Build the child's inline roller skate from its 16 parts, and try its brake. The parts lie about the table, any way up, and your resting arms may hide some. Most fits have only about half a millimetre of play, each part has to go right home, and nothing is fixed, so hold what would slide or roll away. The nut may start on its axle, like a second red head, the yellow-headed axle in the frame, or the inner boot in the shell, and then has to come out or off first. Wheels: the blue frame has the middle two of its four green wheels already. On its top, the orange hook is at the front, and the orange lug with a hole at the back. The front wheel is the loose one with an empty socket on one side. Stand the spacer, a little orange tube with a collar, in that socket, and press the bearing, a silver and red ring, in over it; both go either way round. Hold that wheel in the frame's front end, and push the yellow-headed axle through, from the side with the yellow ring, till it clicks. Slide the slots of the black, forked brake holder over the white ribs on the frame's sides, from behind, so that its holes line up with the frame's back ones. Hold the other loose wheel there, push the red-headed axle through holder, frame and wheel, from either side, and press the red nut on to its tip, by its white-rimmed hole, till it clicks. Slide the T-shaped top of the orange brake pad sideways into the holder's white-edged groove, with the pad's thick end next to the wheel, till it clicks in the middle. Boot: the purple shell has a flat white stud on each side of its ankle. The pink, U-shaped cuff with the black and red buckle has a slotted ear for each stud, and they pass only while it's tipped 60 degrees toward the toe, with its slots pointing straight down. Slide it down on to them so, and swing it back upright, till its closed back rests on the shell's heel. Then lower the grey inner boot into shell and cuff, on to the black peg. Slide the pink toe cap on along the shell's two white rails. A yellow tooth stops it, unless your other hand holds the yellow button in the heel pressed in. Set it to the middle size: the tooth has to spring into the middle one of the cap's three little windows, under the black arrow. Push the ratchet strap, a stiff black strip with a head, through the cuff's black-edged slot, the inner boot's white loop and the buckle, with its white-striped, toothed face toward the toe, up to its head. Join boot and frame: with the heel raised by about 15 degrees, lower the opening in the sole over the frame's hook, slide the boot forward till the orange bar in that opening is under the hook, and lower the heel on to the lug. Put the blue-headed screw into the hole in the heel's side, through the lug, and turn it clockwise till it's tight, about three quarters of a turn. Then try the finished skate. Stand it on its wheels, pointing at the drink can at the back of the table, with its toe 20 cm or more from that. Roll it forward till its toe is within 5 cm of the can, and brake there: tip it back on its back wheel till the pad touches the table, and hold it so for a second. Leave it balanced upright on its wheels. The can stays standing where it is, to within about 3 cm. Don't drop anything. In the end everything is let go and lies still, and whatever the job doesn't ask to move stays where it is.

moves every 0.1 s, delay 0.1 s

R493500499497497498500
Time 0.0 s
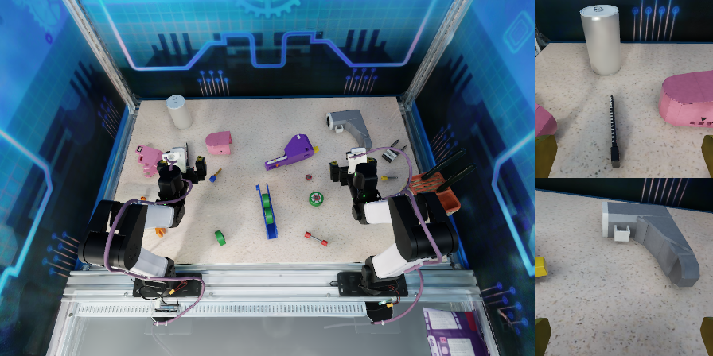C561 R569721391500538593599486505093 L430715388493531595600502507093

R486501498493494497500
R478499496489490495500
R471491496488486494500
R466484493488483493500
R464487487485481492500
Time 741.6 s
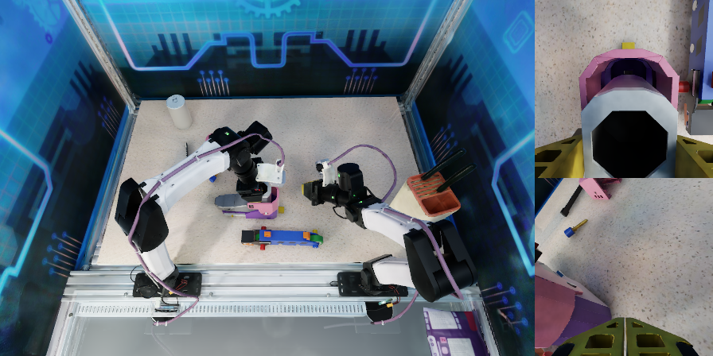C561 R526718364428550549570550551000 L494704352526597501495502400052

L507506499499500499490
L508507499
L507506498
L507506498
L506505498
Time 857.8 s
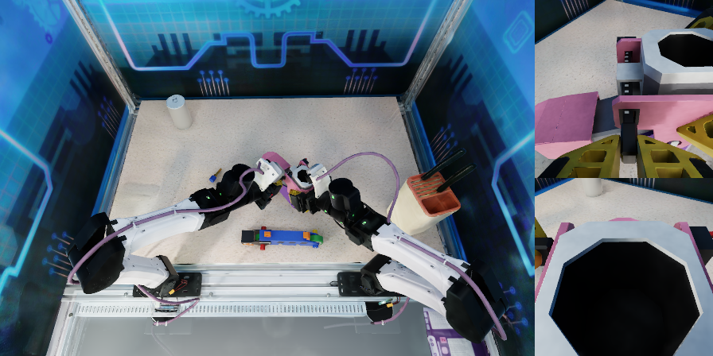C561 R524702357442543570578505562073 L509696357568547557560509421010

R495496497501497501490 L506496508
R495496497501497501490 L506496508
R494497497501497501490 L505496507
R495496497501497501490 L504496506
R494496497501497501490 L503496505
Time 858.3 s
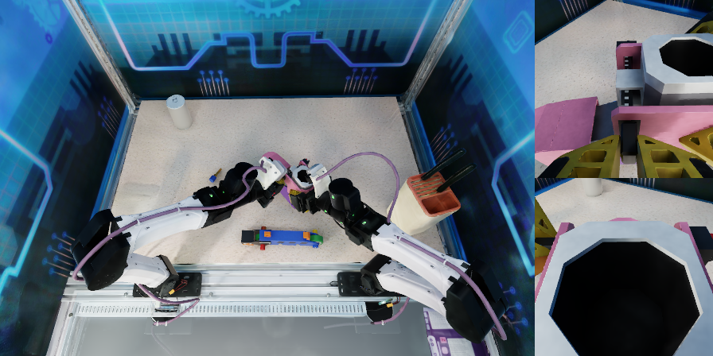C561 R524702357442543570578505562073 L511696358568547557560509421010

R494496497501497501490 L503496505
R494496497501497501490 L503496505
R494496497501497501490 L503496505
R494496497501497501490 L503496505
R495496497501497501490 L503496505
R495496497501497501490 L503496505
R494496497501497501490 L503496505
R494496497501497501490 L503496505
R494496497501497501490 L503496505
R494496497501497501490 L503496505
R494496497501497501490 L503496505
R495496497501497501490 L503496505
R495497497501497501490 L505495507503501498491
R494496497501497501490 L507494509503502498491
R494496497501497501490 L507494509504502498491
R494496497501496501490 L508493510504502498491
R493495496501495501490 L509492511505502497491
R492495495501495501490 L509491511505502497491
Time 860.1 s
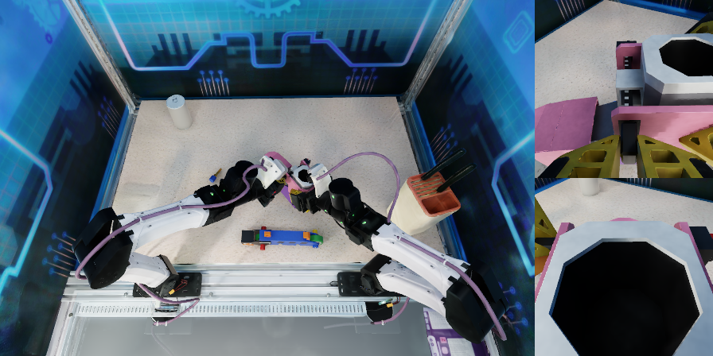C561 R525703357444543571580505560073 L511697358569547555559508419010

R490495495502494501490 L509490511505502497491
R489494494502494502490 L510489512506503496491
R488494494502493502490 L509489512506502496491
R488494493502493502490 L508488510506501496491
R486494492502492502490 L507488509506500497491
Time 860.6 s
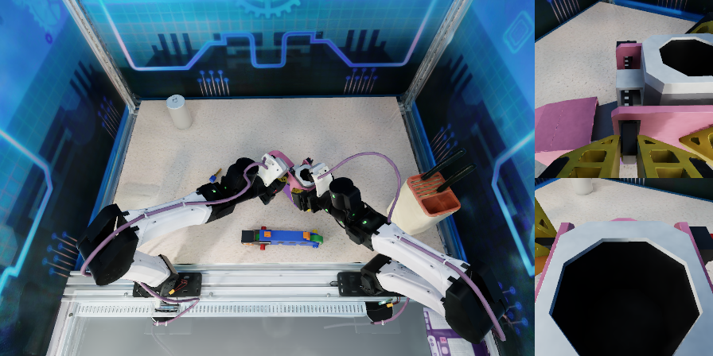C561 R526703358446544572581504558073 L513697360571547553556507418010

R486493492502491502490 L507487509506500497491
R486493492502491502490 L507487509506500497491
R486493491502491502490 L506487509506500497491
R485493491502491502490 L506488508506500497491
R485493491502491502490 L506487508506500497491
R485493491502491502490 L506487508506500497491
R485493491502491502490 L506487508506500497491
R485493491502491502490 L506487508506500497491
R486493491502491502490 L506487508506500497491
R486493491502491502490 L506487508506500497491
R485493491502491502490 L503489505505499498491
R486493491502491502490 L499490502504497499491
R485493491502491502490 L496490498504496500491
R485493491502491502490 L492492495503494501491
R486493491502491502490 L489493493502493501491
R487494492502492502490 L487495492501493501491
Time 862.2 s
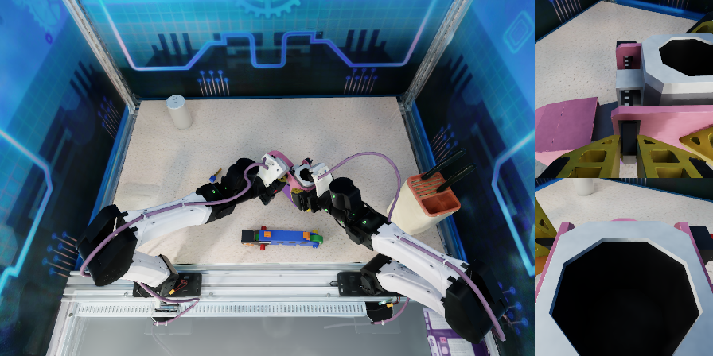C561 R526703358445543571580505559073 L512697359570547554557508419010

R490495493502494501490 L490496494501494501491
R492496495501495500490 L493497496502496500491
R494497496501497500490 L495498497502497500509
R495497496501497500490 L496499498
R495498496501497500490 L496499498
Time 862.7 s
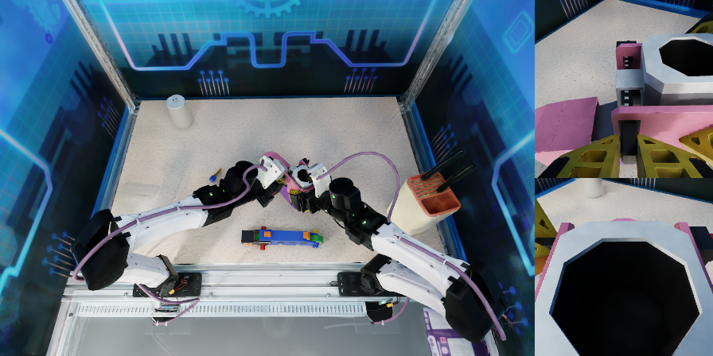C561 R524702357442542569578506562073 L510696358567548556560509421010

R495497497501497500490 L497499498
R495498497501497500490 L496499498
R495498496501497500490 L496499498501498500514
R495498496501497500490 L497499498
L497499498501498500496
L496498500502497499490
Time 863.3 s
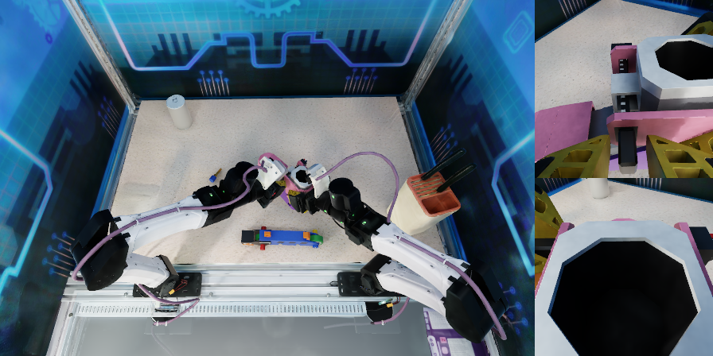C561 R523702356439542568577507564073 L510696357567548556560509421020

L497498499501498499495
L498498498
L499498498
L499498498
L499498498501500499505
L499498499501499499505
L498498499
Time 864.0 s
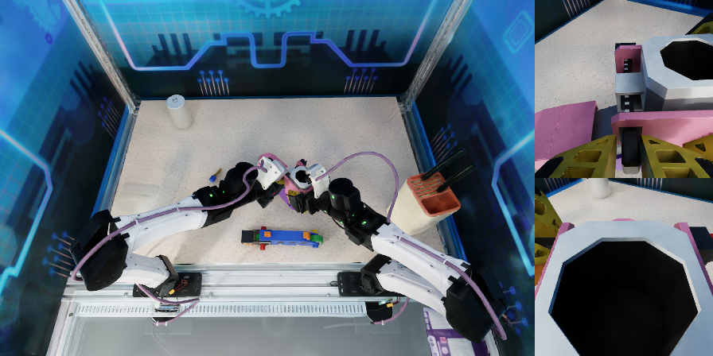C561 R522702356439542568576507564073 L510696357566548557561509421016

L498498500
L498498500
L498498500
L498498500
L498498500
L498498500
L498498500
L498498500
L492495495501499499516
L487491491501499499516
L488491492501499499509
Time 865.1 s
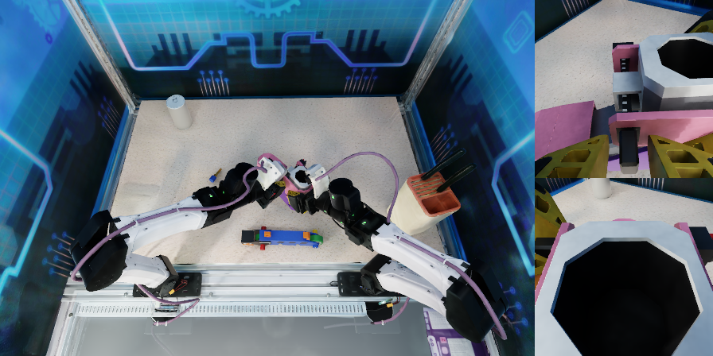C561 R522702356438541567575507566073 L509696357566549557561510421029

R505500504501503498490 L489489489
R509502506501505497490 L490489490
R510503507500506497490 L489489488
R512504508500507497490 L490491489
R513505509499509497490 L490495489
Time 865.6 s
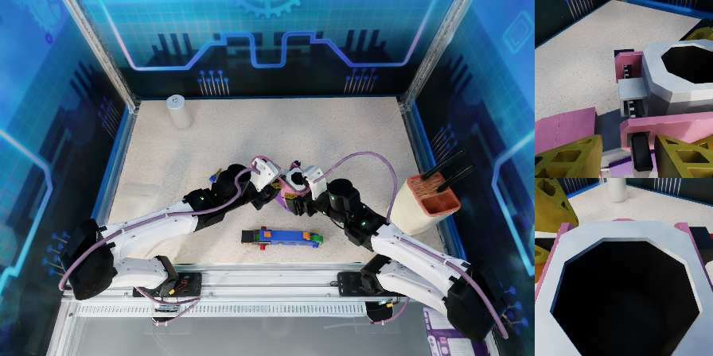C561 R519700353433539563570507571073 L506692355566547558562510422033

R514505510499510497490 L489500488
R514505510499510497490 L488503487
R513505509499509497490 L488503487498500503500
R511504508499507498490 L489504488498500503500
R507502505499505498490 L491507490498500503500
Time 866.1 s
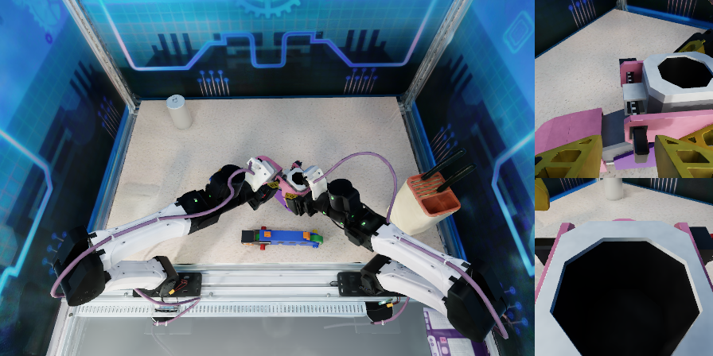C561 R520701354435540564572506569073 L504689353567544559562510422033

R505501504500504499490 L492508491498500503500
R503499503 L493509491497500503500
R501498501 L493507491498500503500
R499498500 L494507491498501502500
R499498500 L495505492
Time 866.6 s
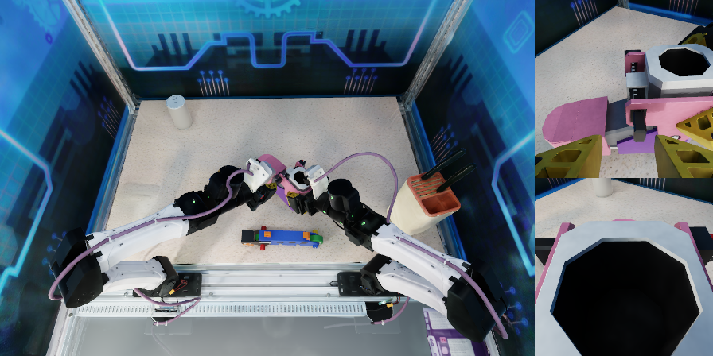C561 R522702355439542567575505565073 L502690352566545560562511423033

L498504495
L500503497
L501502498
hold
hold
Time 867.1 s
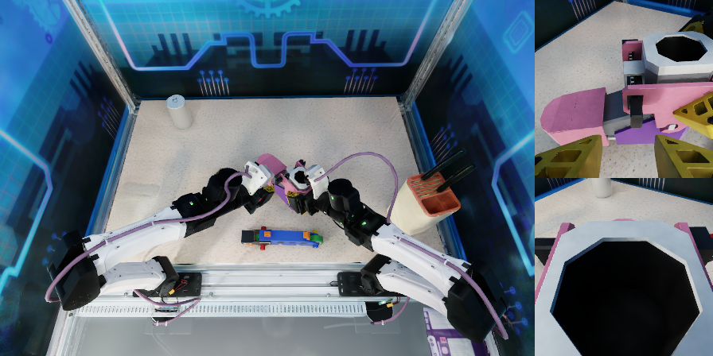C561 R522702355439542567576505565073 L502691351566547559562511422033

hold
hold
L493507495500504499528
L486515491499508498528
L480521485500514497515
L478518484502517494500
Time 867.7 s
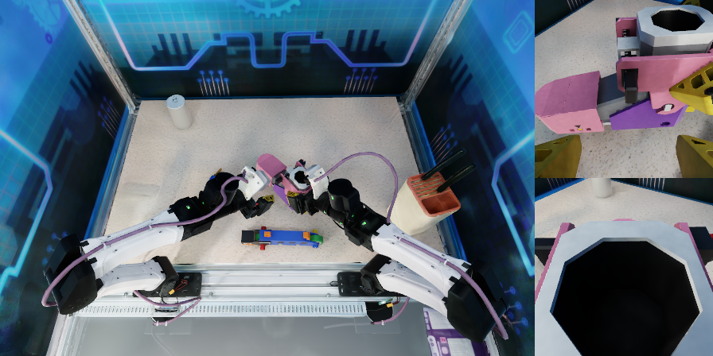C561 R522702355439542567576505565073 L498696348567550555560508420061

L489506487504516493500
L491504484505519493500
L490504483505521492500
L488506485505519493500
L487510481505521493500
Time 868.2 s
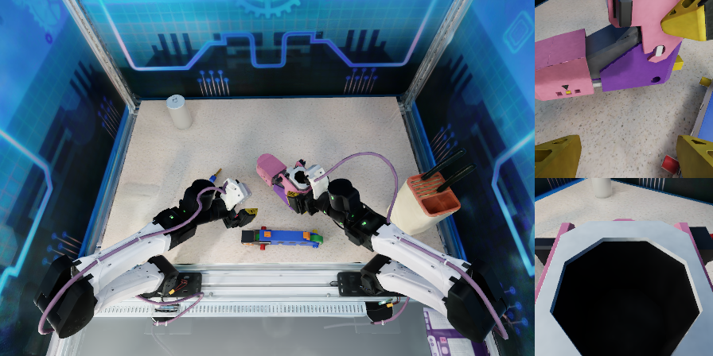C561 R522702355439542567576505565073 L488706343576549543548503412061

L487510478505523493500
L488508481506520493500
L487509479506522493500
L486511476506524493500
L489507481505520494500
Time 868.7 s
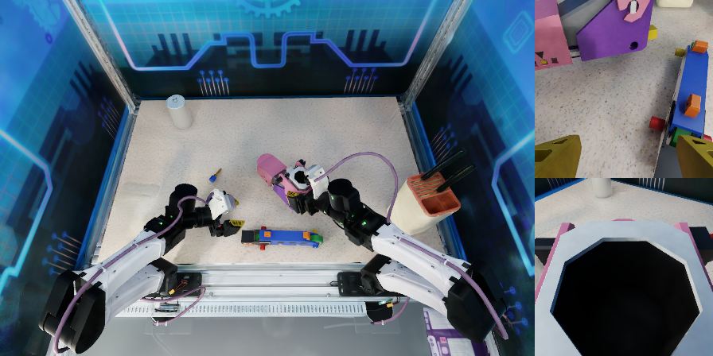C561 R522702355439542567576505565073 L480714337585545529532501405061

L489512478503520494500
L488516475500520495500
L489515479499516496500
L490514477498515496500
L491512478498515495500
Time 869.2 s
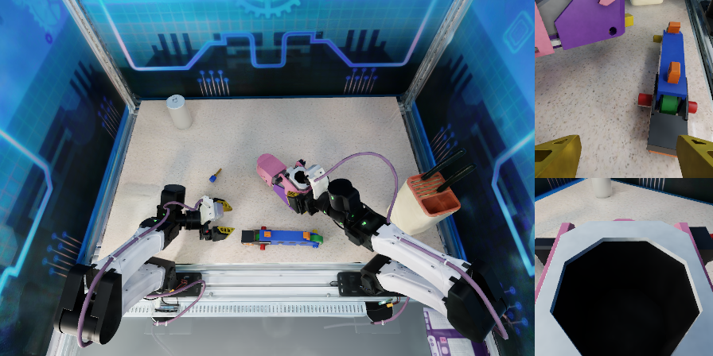C561 R522702355439542567576505565073 L474719333590540517517503401061

L492508482498512495500
L494505484499511495500
L495500487500510495500
L495497491500508494500
L495497492499508494500
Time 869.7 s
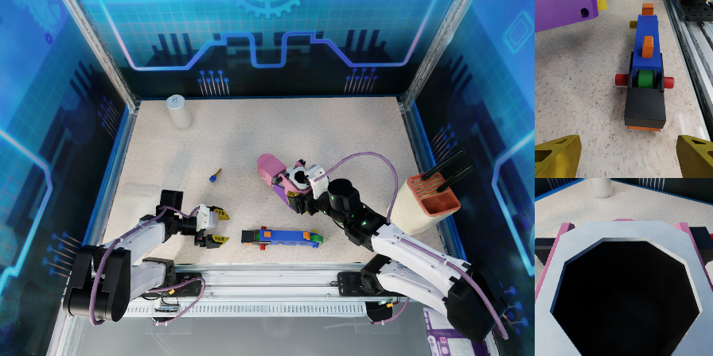C561 R522702355439542567576505565073 L470724329591540507507503400061

L496497491499507494500
L497495492498506494500
L497494492498505494500
L497494493497505494500
L498493495497503494500
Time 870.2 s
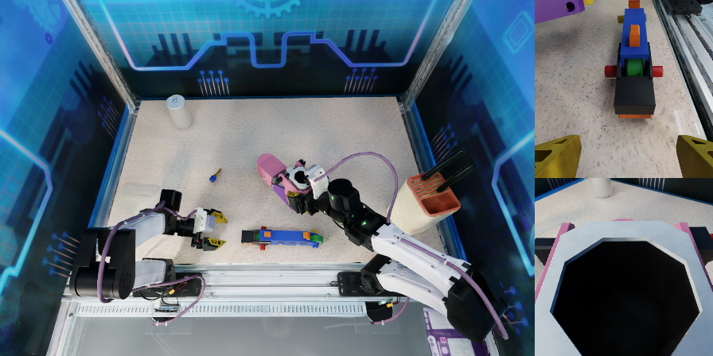C561 R522702355439542567576505565073 L468727327592540502500504400061

L500492496497502494500
L501490497497501494500
L501490498496501494500
L501490498495500494500
L501490498495500494500
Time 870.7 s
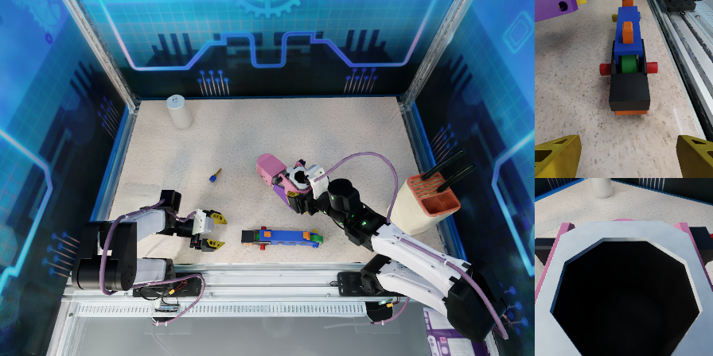C561 R522701355439541567576505565073 L468727326592539500497505400061

L501492498495500495500
L501495498496500496500
L501497498497500498500
hold
hold
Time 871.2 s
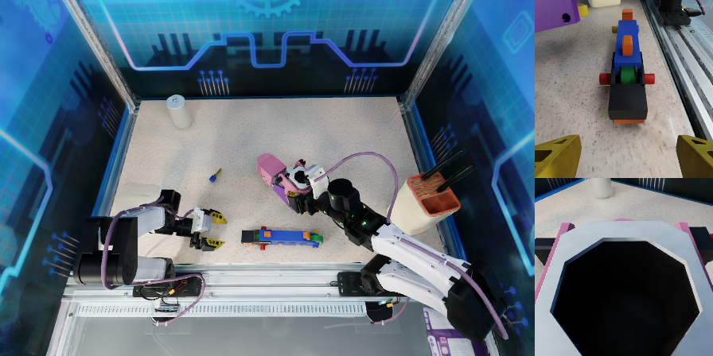C561 R522701355439541567576505565073 L468725326594534498498501400061

hold
hold
hold
L503503501
L506505501
L510508501
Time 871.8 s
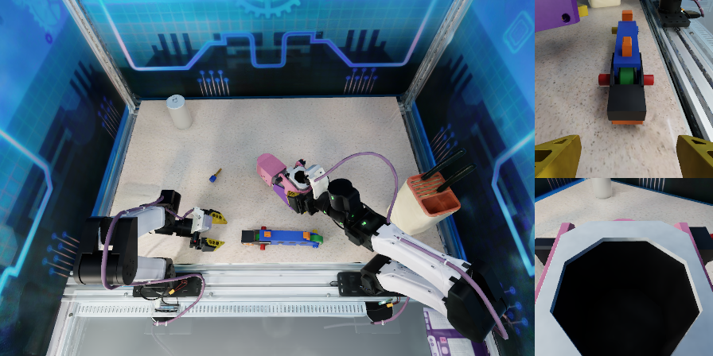C561 R522701355439541567576505565073 L468725326594534498498500400061

L513511499
L515512500
L516512504503499501500
L517512507504498501500
L517513509504497501500
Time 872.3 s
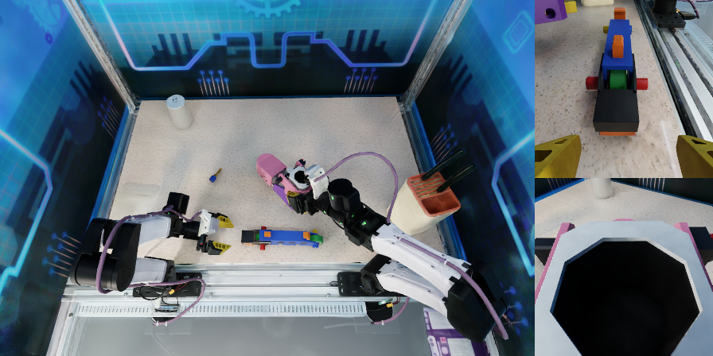C561 R522701355439541568576505565073 L474728323594533494495497400061

L517514510504496502500
L517514511505496502500
L518511512507496501500
L516508512507495501500
L512504511507495501500
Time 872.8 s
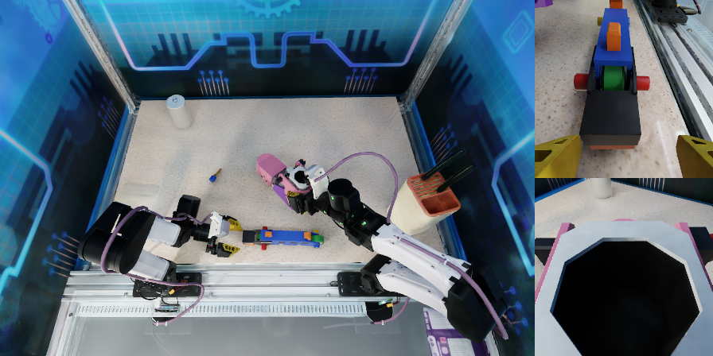C561 R522701355439541568576505565073 L480733323594534492494494400061

L510501512508495500500
L509502510507495500500
L509505506505496501500
L507503505506496501500
L507502506506496500500
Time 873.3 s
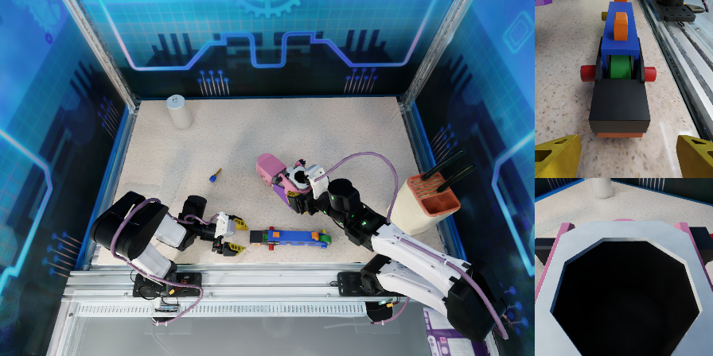C561 R522701355439541568576505565073 L484734324594535493494495400061

L507503506506496500500
L507504505505496500500
L504502505506496500500
L502500505506496500500
L501499505506496500500
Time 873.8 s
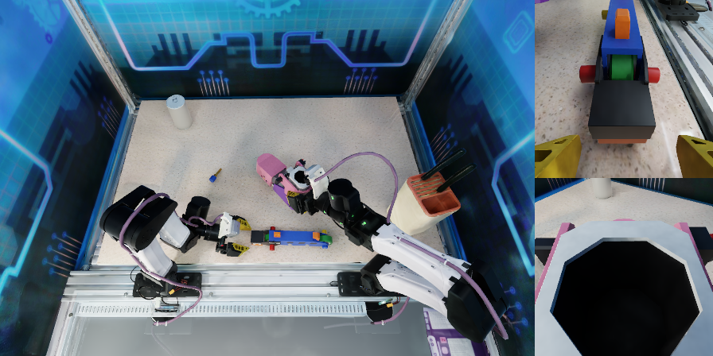C561 R522701355439541568576505565073 L486735324594535494495496400061

L500500504505497500500
L500500503505497501500
L500501503505497501500
L500500503504497500500
L501498504504498499500
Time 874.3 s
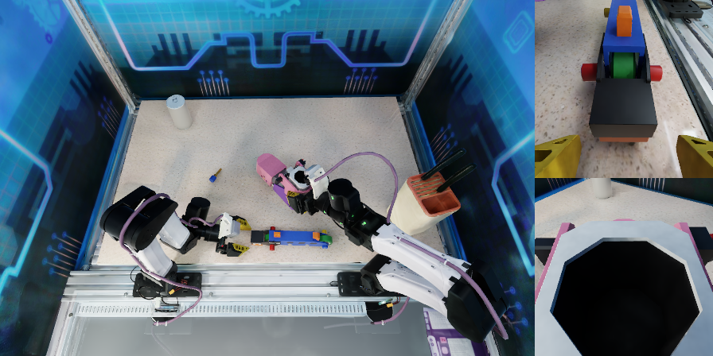C561 R522701355439541568576505565073 L486736324593536495496497400061

L501497504504499499500
L501498503
hold
hold
hold
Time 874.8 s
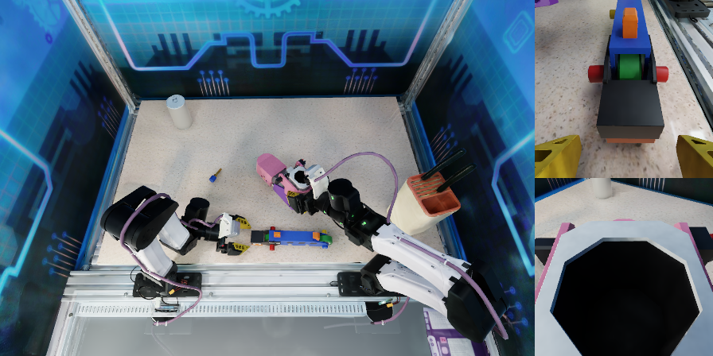C561 R522701355439541568576505565073 L486735326593535498498500400061

hold
L500500500500500500465
L500501500500500500465
L500495500500500500482
L500490500
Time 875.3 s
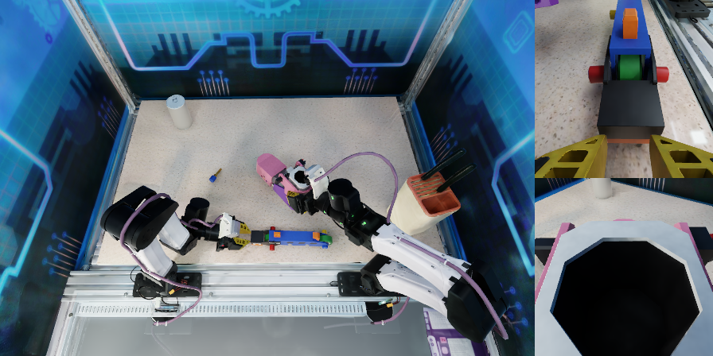C561 R522701355439541568576505565073 L486735326594535498498501400027

L499485500
L499484499
L499487498496500502500
L499490499495500502500
L499494500495500502500
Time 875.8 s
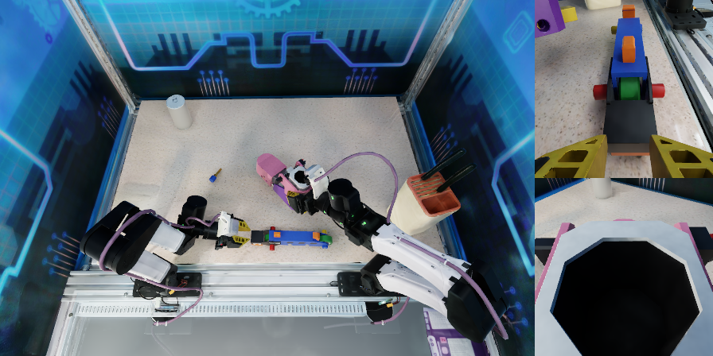C561 R522701355439541568576505565073 L486729326594534500498504400027

L500498500496500502500
L500499500497500502500
L500498502
L501496503
L501496503
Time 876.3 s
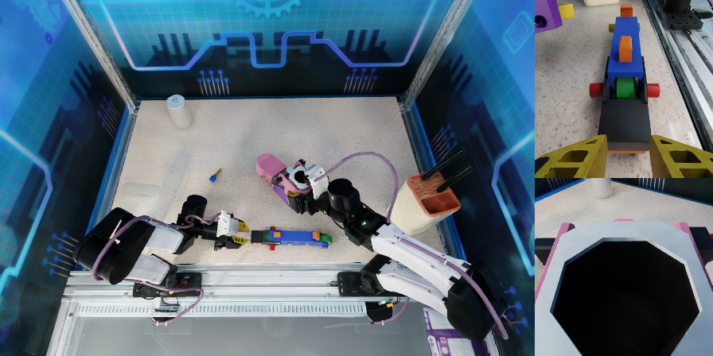C561 R522701355439541568576505565073 L486729325593536498498500400027

L501496503
L501498502
hold
hold
L500500501500500500535
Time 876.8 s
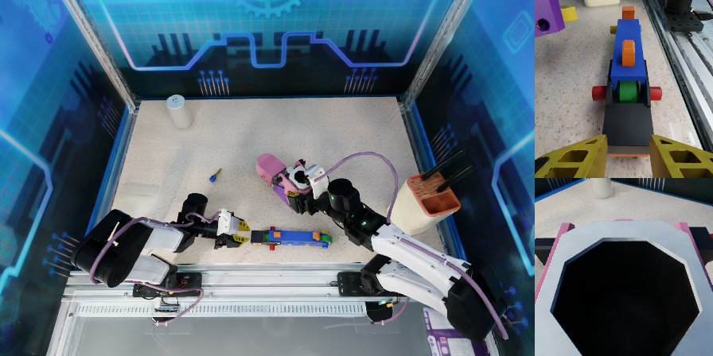C561 R522701355439541568576505565073 L486728325593536498498500400027

L500500501500500500535
L500500501500500500518
hold
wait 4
L495498499
L490496500
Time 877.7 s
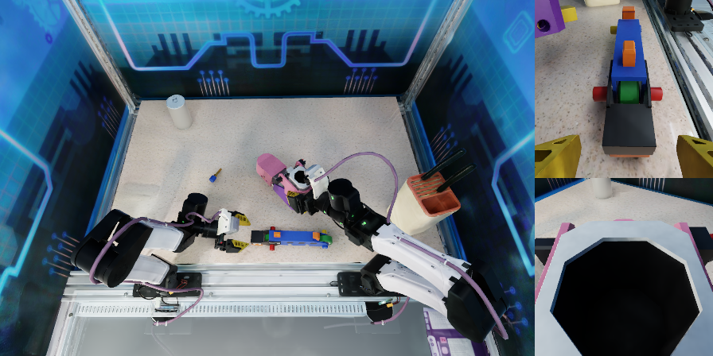C561 R522701355439541568576505565073 L486728325593536498498500400061

L484492500
L482488498
L481487494498503499500
L482487490496504499500
L483488488495504499500
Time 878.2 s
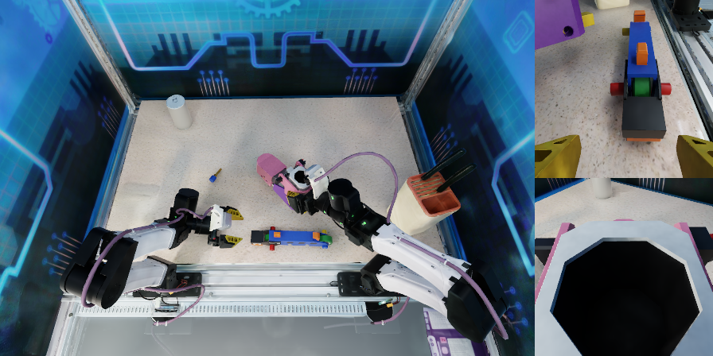C561 R522701355439541568576505565073 L480724329593536503501505400061

L485488486495504499500
L488490485495504498500
L490490486495504498500
L494494487495504498500
L497495489495503498500
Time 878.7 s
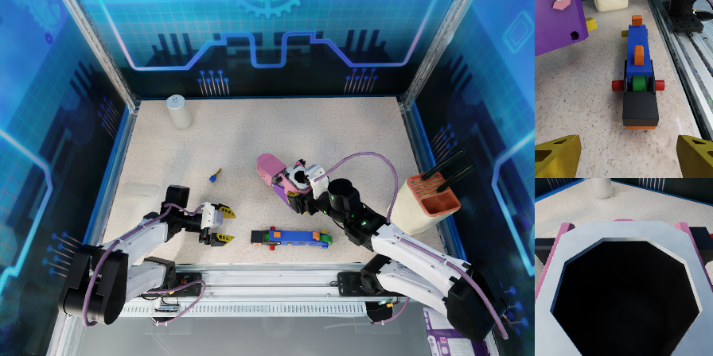C561 R522701355439541568576505565073 L475720328593537502500505400061

L499496490496502497500
L499496493496502497500
L500495495497501497500
L500496495497501497500
L500496496498501497500
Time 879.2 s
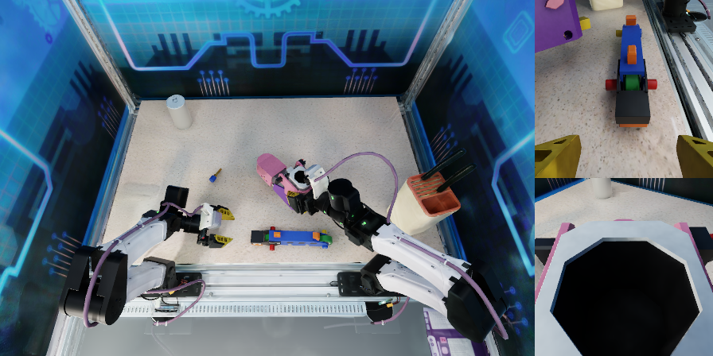C561 R522701355439541568576505565073 L475719326593537499498502400061

L500497497
L500498498
hold
hold
hold
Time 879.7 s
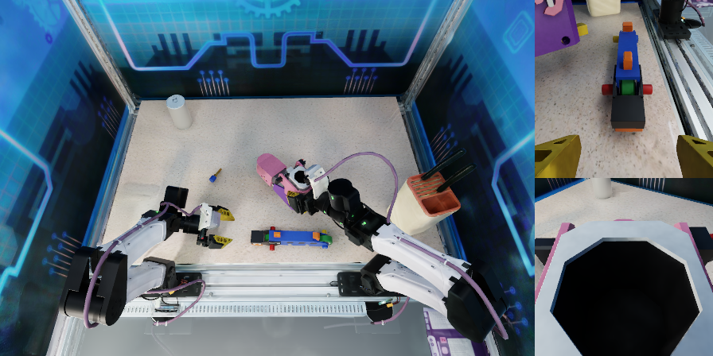C561 R522701355439541568576505565073 L475718326594535498497501400061

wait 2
L503504500
L506507500
L509512499
L512517499
L514521501
L515523505500498502500
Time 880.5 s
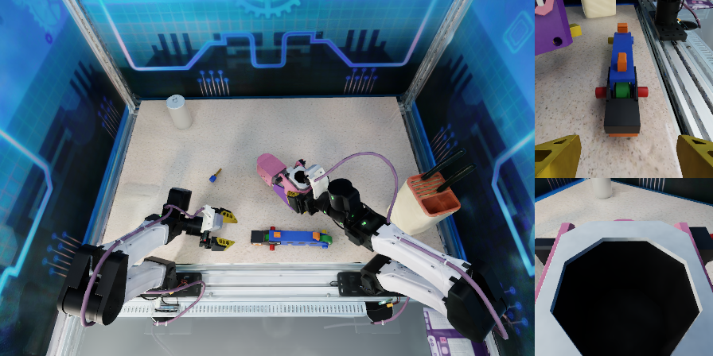C561 R522701355439541568576505565073 L477720324594534496495500400061

L516522508502497502500
L517520509503496501500
L517518510505496501500
L517517510505495500500
L516513511506495500500
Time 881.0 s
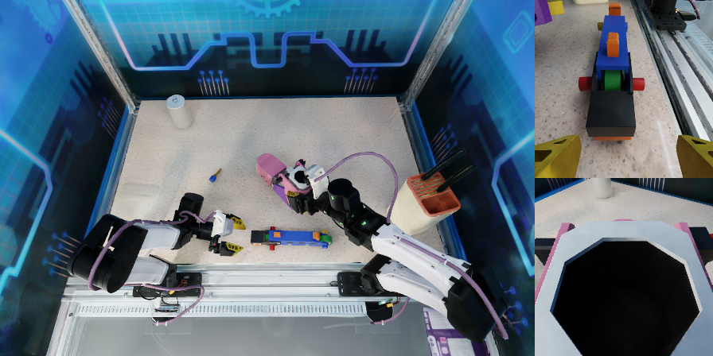C561 R522701355439541568576505565073 L483729323593535492493495400061

L516511510506495499500
L516506511507495499500
L515505509506495499500
L511502509506495499500
L510502508505495499500
